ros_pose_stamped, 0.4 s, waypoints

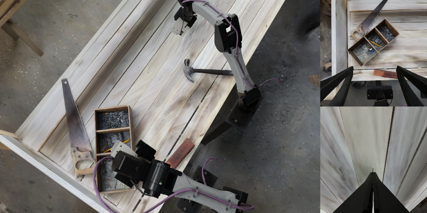R 490 -455 26, 19 -3 -98, 98 2 19, 0. L 277 270 314, 48 -1 -88, -1 -100 0, 90. Camera 162 256 1169, 15 -22 -96, -84 -55 0
right_pose: {position: {x: 0.4902, y: -0.4554, z: 0.0265}, orientation: {x: 0.699, y: 0.709, z: 0.056, w: 0.077}}
right_gripper: {position: 0.0002}
left_pose: {position: {x: 0.2771, y: 0.2702, z: 0.3144}, orientation: {x: 0.969, y: -0.004, z: 0.247, w: 0.003}}
left_gripper: {position: 0.0896}

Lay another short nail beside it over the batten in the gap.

right_pose: {position: {x: 0.4857, y: -0.4482, z: 0.0045}, orientation: {x: 0.701, y: 0.709, z: 0.056, w: 0.053}}
right_gripper: {position: 0.0107}
left_pose: {position: {x: 0.2770, y: 0.2701, z: 0.3145}, orientation: {x: 0.969, y: -0.004, z: 0.247, w: 0.003}}
